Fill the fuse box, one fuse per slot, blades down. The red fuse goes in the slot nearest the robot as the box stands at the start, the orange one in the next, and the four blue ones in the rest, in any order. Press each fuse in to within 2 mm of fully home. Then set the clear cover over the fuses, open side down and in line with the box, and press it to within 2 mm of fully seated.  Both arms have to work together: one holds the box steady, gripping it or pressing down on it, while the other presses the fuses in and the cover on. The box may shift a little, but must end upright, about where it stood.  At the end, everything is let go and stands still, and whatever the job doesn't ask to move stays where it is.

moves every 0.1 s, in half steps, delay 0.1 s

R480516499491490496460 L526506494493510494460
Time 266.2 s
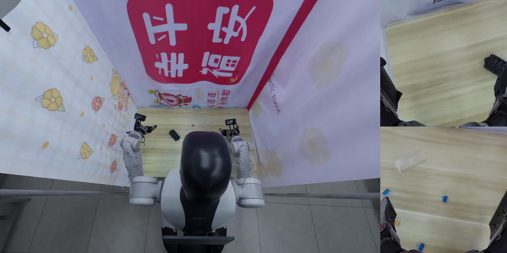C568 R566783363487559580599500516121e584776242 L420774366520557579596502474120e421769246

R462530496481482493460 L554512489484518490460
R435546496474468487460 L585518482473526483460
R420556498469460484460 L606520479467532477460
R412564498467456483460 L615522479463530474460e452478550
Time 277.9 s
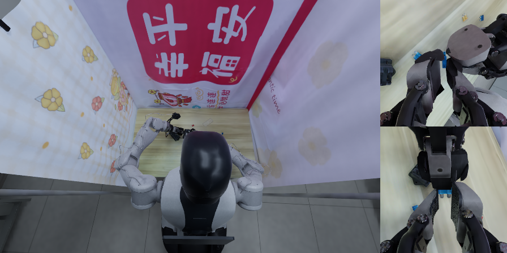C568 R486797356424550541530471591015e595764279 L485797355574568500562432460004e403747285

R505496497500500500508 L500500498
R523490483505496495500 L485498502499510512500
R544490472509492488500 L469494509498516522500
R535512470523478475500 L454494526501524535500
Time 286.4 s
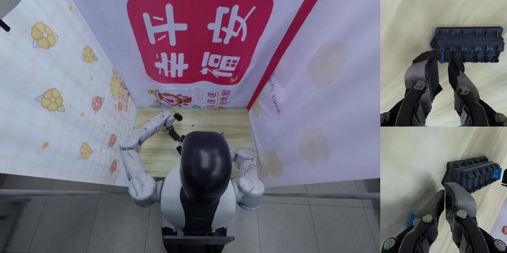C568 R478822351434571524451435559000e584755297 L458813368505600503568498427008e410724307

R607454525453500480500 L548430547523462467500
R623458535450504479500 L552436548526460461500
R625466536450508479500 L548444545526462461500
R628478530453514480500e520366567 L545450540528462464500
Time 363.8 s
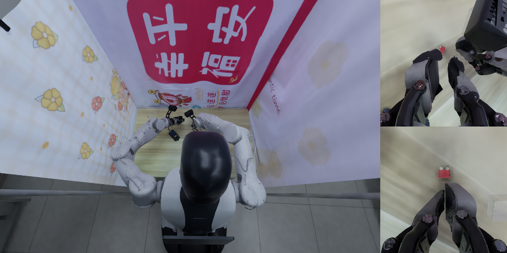C568 R505817381479593529583502556003e559709319 L483798383569559542573445459008e400734294

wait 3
R497508505500500500528
R491516510500500500528
R488524514500498500522
R488526514500498500505
R491526512
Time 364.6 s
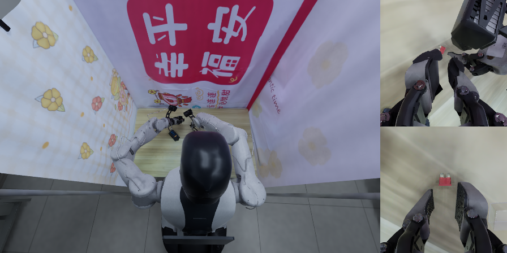C568 R503821383478593529582501557028e557712318 L483798383569559542573445459008e400734294

R497516505
R498514501
R497514503
R497516503
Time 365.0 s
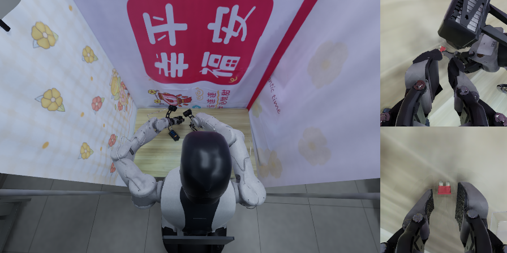C568 R502824385478593529582501557028e554716317 L483798383569559542573445459008e400734294

R497516503
R499512504
R498512500
R498512500
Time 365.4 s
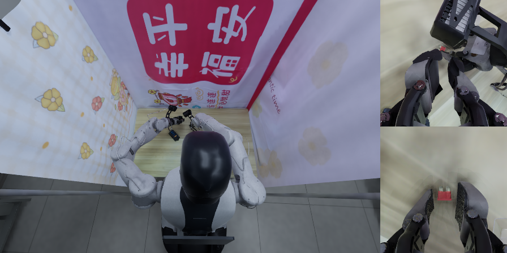C568 R501826385478593529582501557028e553719317 L483798383569559542573445459008e400734294

R500510500
R500506500e506512500
Re508508500
hold
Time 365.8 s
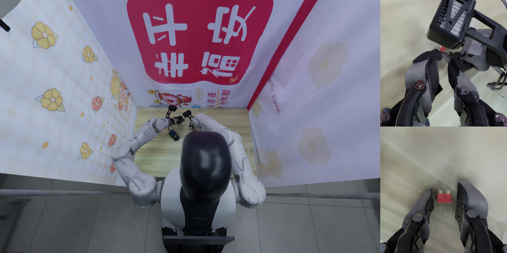C568 R501827385478593529582501558028e553721316 L483798383569559542573445459008e400734294

hold
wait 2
R502502499500500500494
R502502499500500500494
R500500498500500500488
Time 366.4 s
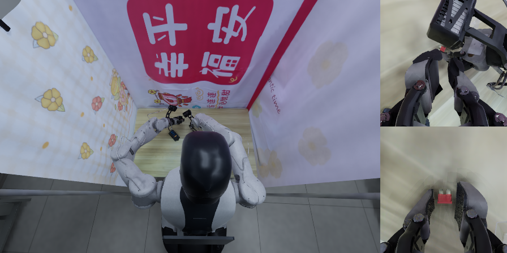C568 R502827386478593529582501557022e553721316 L483798383569559542573445459008e400734294

R499498498498498500488
R497474497494508507489 L501500502500498500500
R496450501490516514491 L503498503
R498438510485532525494 L508496502500496500500
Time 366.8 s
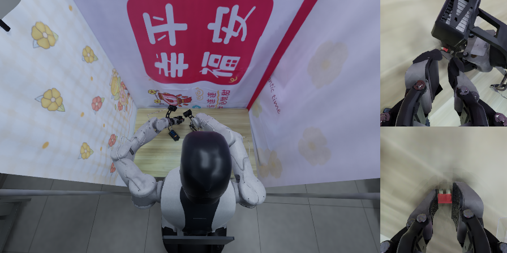C568 R501823384476594526585507552017e557719317 L483798384568559542573445459008e400734294

R499440514481546532494 L512496503500494500500
R498452510480550536504 L514494501500494500500
R496458509480550536500e564510500 L515496500
R496464509481552534500e563520495 L515496500500496500500
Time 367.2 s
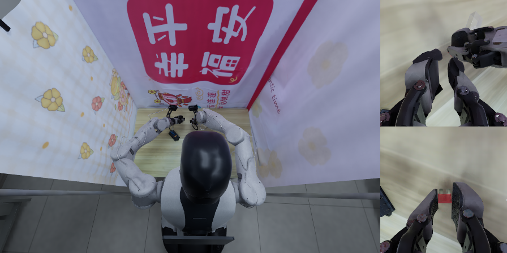C568 R502813386462589524592536513017e568717318 L485797385566560545575446463008e400734294

R492466508480554536500 L514496503500494500500
R490470506483554535500 L516496502
R494474507484556531500 L514498501500496500500
R493476504484556529500 L514498503500494500500
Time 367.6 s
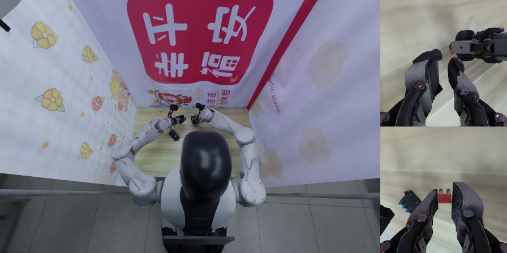C568 R501808388453583531579555472017e579722316 L487796385564560548577446465008e401734295

R491476504484556529500 L514498501
R491480504484556529500 L516500502500496500500
R493482504485556527500e527560474 L514502503
R491482504483556525500e518566471 L514502501498496500500
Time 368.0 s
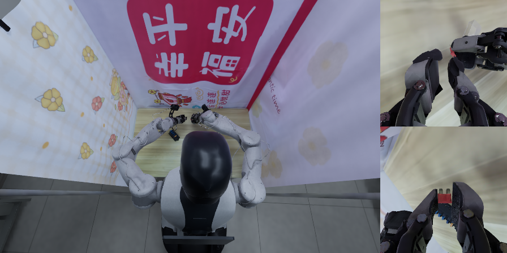C568 R500805389453578541553562442017e584729313 L489796386563560550578446467008e402735295

R487482503483558527500 L512504503
R485486502486552523500 L511504505
R485488502489546520500 L509504504500498500500
R481490501492532515500 L505504503
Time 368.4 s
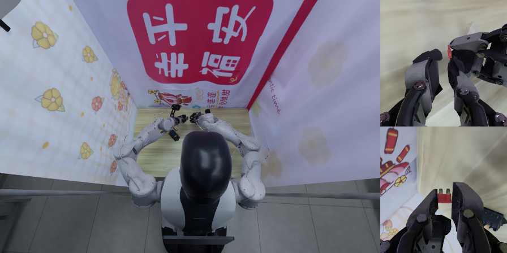C568 R498802390459576551514560421017e584739309 L491797387562560550578446469008e403736296

R478494498496520509500 L506504501
R487496501499510504500 L504502501
R492496500
R498494501
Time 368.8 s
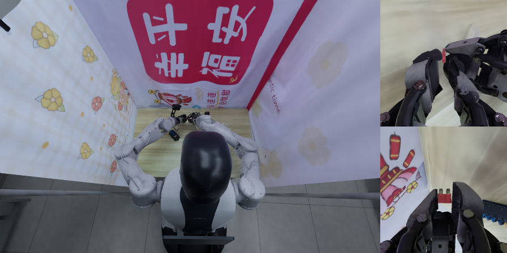C568 R497802390460576552508559420017e583741308 L491797387562560550578446469008e404736296

R498494501
R498496501
hold
hold
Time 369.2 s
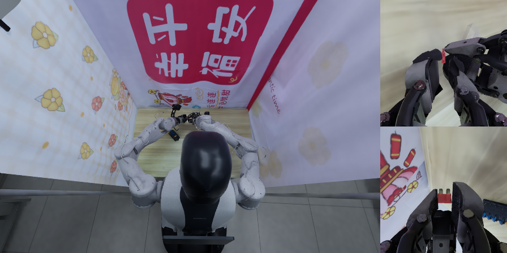C568 R496801390460575552507560420017e583741308 L491797387562560550578446469008e404736297

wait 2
L503506503
L507510506498500500500
L507508504
L507506504
L509506504
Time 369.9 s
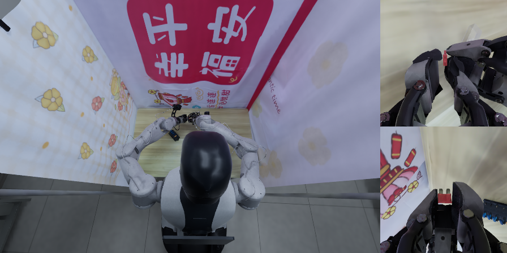C568 R496801390460575552507560420017e583741308 L492799388561561550578446470008e406737297

L509508504498500500500
L505504503
L505504503
L505504503
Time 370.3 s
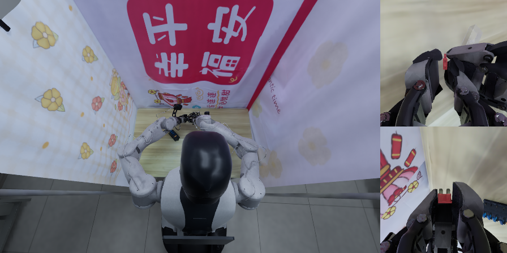C568 R496802390460575552507560420017e583741308 L493800389561561550578445471008e407737298

L506502501
hold
hold
hold
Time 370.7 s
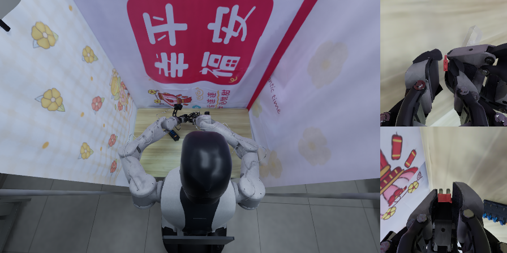C568 R496802391461575553507560420017e583741308 L494800389561561550578445471008e408737299

L502498499500500500495
L500498498500500500495
hold
hold
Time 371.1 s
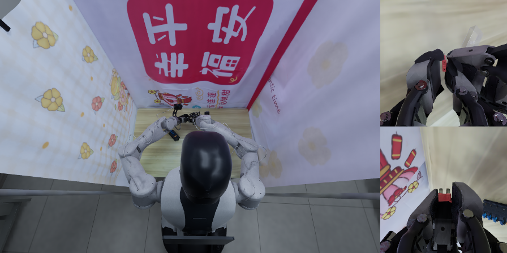C568 R496801390461575553507560420016e583741308 L494800389561561550579445471004e408737298

hold
hold
L502500499500500498504
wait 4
R502498499500500500514 L500500500
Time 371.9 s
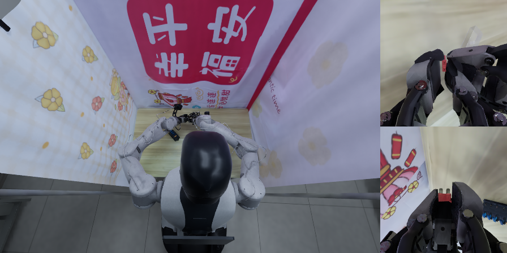C568 R496801390460575553507560420016e583741308 L494800389561561550578445471004e408737298

R503496497500500500507 L500498498
R505482470499500496500 L488496483494510507500
R506472444501498490500 L472494470490518516500
R484484409505496479500 L455498460487528528500
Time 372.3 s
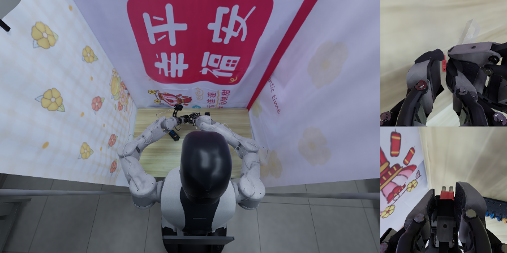C568 R497797383465577554511560421023e583742307 L492800383562568539579448466004e406734299

R465508384508496467500 L451502450485538535500
R436536368509492463500 L449506450484540539500
R428548377513492464500e418556481 L448508452485536542500
R426566386519494466500e401564469 L449514450489534545500
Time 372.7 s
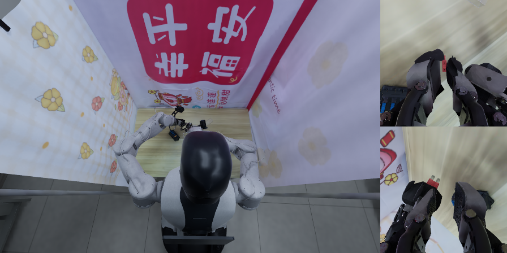C568 R486803361483577561528563428023e574748304 L482802371547587514579465449004e405726303

R423578388520498468500 L454514445491536545500
R434586411519498474500 L457520444492534548500e515486516
R444586434518498478500 L454524445494530550500e519490515
R474570471512500485500 L464532448497526545500
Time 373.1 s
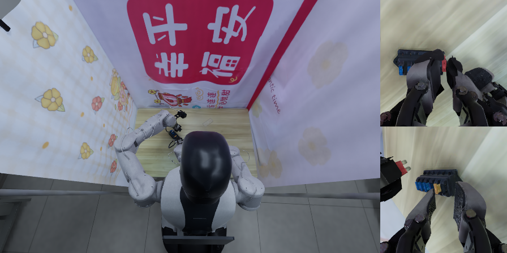C568 R474816347494570571538567436023e558756299 L474806360521598501573485434004e407723306

R486552490506500491500 L466536454500522541500
R500528506503502495500e485514480 L476534471501514527500
R502512500e496514484 L487532486502508515500
R503504497 L490518498502500507500
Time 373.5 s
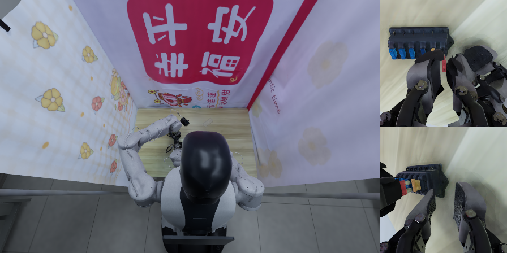C568 R472823346497569572541567438023e551758295 L470814353501600500566499425004e411723308

L494508500
L497500505
R504502501 L497500505
L497500505
L497500505
L497500505
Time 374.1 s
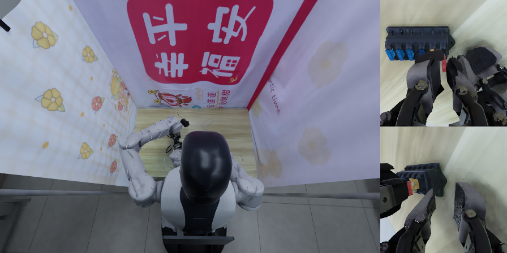C568 R472823346497569572541567438023e551759294 L469814353500600500567500426004e411723308

L497500503
hold
hold
hold
R497502503500500500478 L500502500500502500490
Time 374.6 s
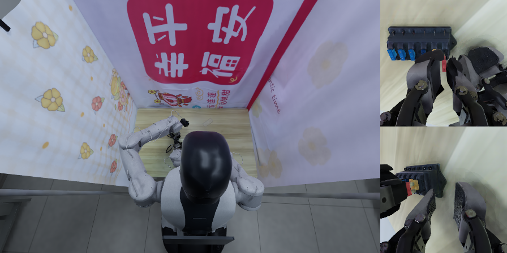C568 R473823346497569573541567438018e551759294 L469814353500600500567500426004e411723308

R494506509500500500478 L500502500502504499497
R487508511500500502488 L500504498
R485508511 L499508496
R487504509 L499506498
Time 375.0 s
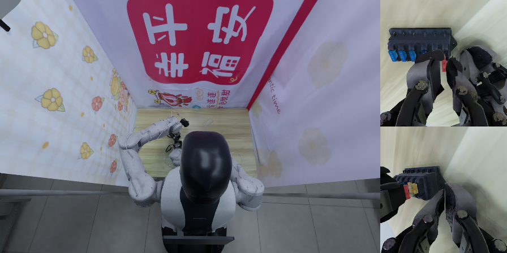C568 R472825348498569572541567438000e549759294 L469815353501600501566501425004e411722308

R491506504 L498506500e504488507
R491508502 L500506500e504486507
R492508500 L500504502
R495508497e497510487 L502504500
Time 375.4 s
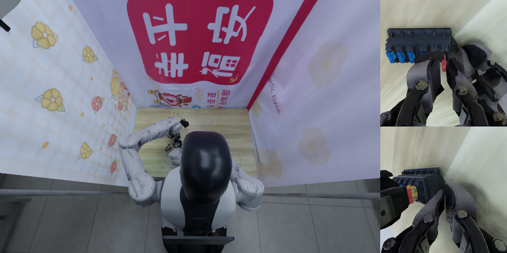C568 R471826349498569572540567438000e548759293 L469816353500600501566501425004e411722308

R498510493e501512486 L502506499
R502512492 L500506498
R502510492 L500504498
R502510492
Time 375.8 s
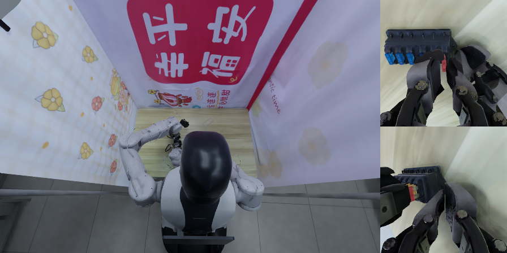C568 R471826349497568573540568439000e548760292 L469816353501600501566501425004e411722309

R502510492
R501510494
R501510494
R502510492
R502510492
R501510494
R501510494 L500502502
R502510492 L500502502498498500498
R502510492 L500504502
R501510494 L502504500
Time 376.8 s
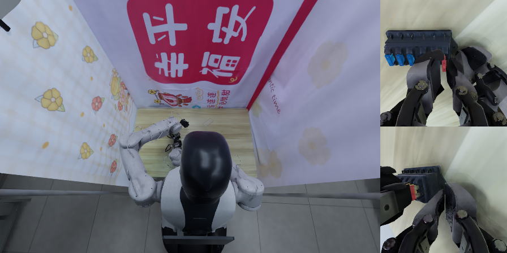C568 R471826349497568573540568439000e548760292 L469817353501600501566500425004e412722309

R501510494 L502506500
R502510492 L502506500
R502510492
R501510494
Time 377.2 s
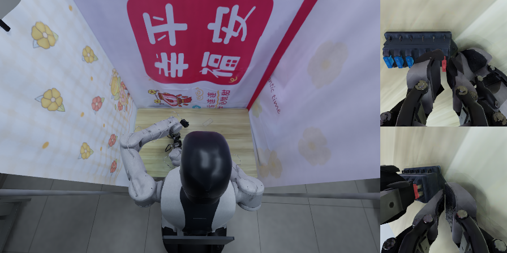C568 R471826349497568573540568439000e548760292 L469818353501600501566500425004e412723309

R501510494
R502510492
R502510492
R501510494
R501510494
R501510494
R502510492 L500504498
R502510492 L501508496
R501510494 L499510496
R501510494 L499512496
R501510494 L499512496
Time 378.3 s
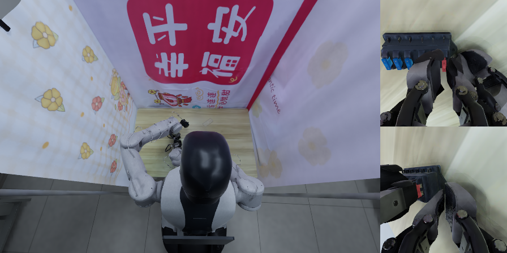C568 R471826349497568573540568439000e548760292 L469819353501600501566500425003e412723309

R502510492 L499510496
R502510492 L497510495
R501510494 L496512493
R501510494 L496512493
R502510492 L496510493
R502510492 L499504498
R501510494 L500500502
R501510494
R501510494
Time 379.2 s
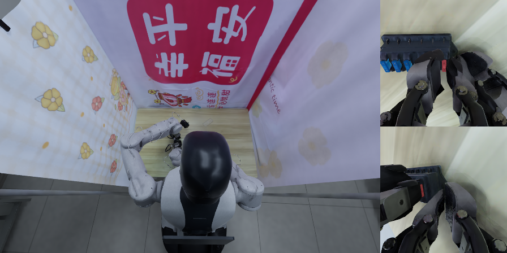C568 R471826349497568573540568439000e548760292 L469820353501600500566500425003e412723309

R502510492
R502510492
R501510494
R501510494
R501510494
R502510492
R503498495 L500492500500500500514
R505484495500500500500 L500482500500500500506
R524466510495494503500 L505468505503488495500
R539452524490488508500 L509460513507476489500
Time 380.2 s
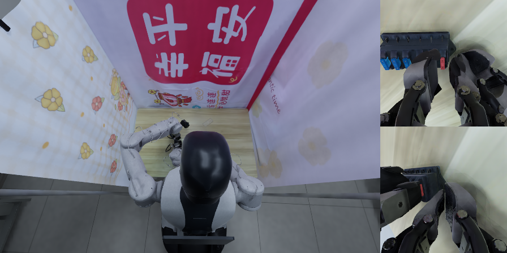C568 R474823349494570571542566438000e558758295 L470816353503600502570499429008e410723307

R577448553476478513500 L512464511509460480500
R597448564463466517500e663458539 L511470505511450474500
R621452584463470509500e646440535 L505482495511446472500
R623462585462474503500 L508486492511444472500
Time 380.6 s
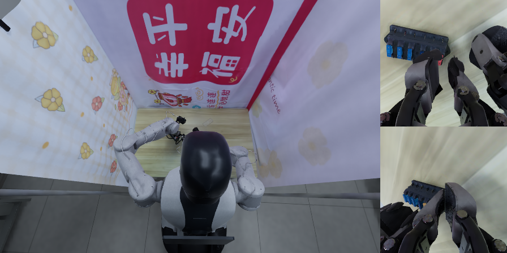C568 R493816360475586546553551432000e578750303 L473811355519597514590489458008e402725301

R619472584467484485500 L507490489511444474500
R627478592475494469500 L507492489511446474500
R611486584483504454500 L505496487511446474500e470554432
R608492579488512443500e415356573 L504498484511444474500e477562426
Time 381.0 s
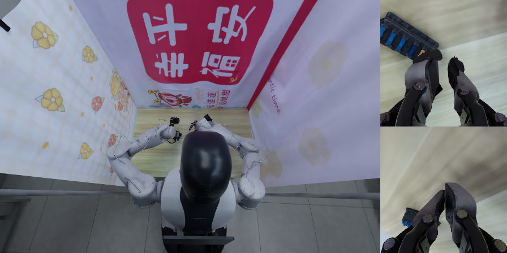C568 R517815374496596526563523426000e578733311 L474809354527591533596473495008e395733289

R590494568497510439500e387374556 L506502483509444471500
R586492569506510442500 L504502483509444473500
R553502544506508458500 L502504484509442473500
R530506526503506472500e408484495 L509504482509444473500
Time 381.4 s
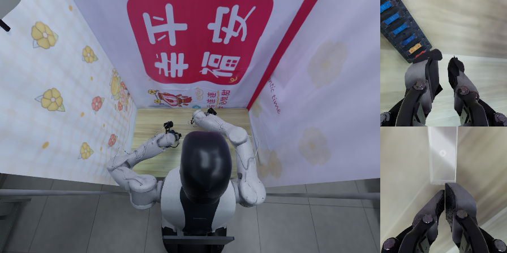C568 R530816384529592525561502421000e562719318 L475808353526581552584455529008e397747273

R514504512501502486500e446488495 L507508481509444473500
R505496512504498493500 L507510481507444473500
R501496504 L503514480507442473500
L502514482507442473500
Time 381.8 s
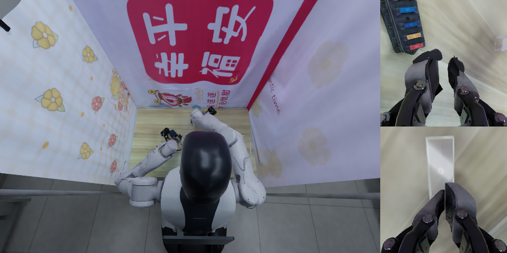C568 R532816385534591525561500421000e554717317 L475809351515573567557438554008e409762255

L502518482507442473500e585548416
Re486486499 L502520484507442473500e587536427
Re484484500 L500524484506442475500
R501496504 L500528484506442475500
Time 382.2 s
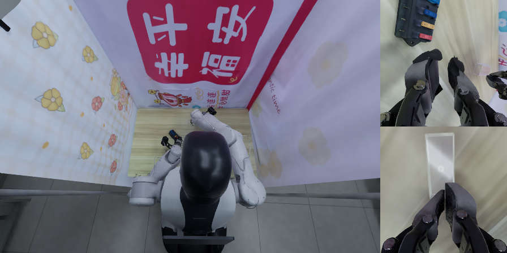C568 R531815385534591526561500421000e553716317 L475812349498566575518427565008e426770240

L495534486505448479500
L495540488505454481500
L491540494503470486500
L491540496501484494500
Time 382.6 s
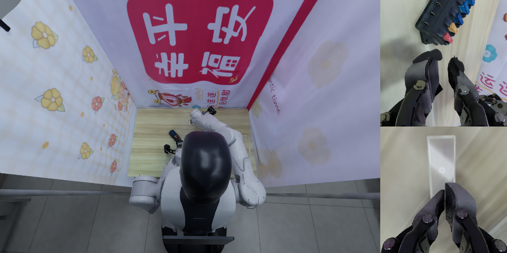C568 R531816385534591525561500421000e552715317 L475818348486565575492424564008e438772234

Re488488499 L490522499500494498500
Re488488499 L496508499
R503498503
hold
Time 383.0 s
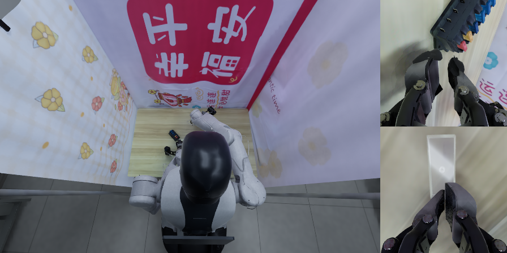C568 R531815385534591526561500421000e551714317 L473821347485565575490424564008e440772234

hold
hold
hold
hold
hold
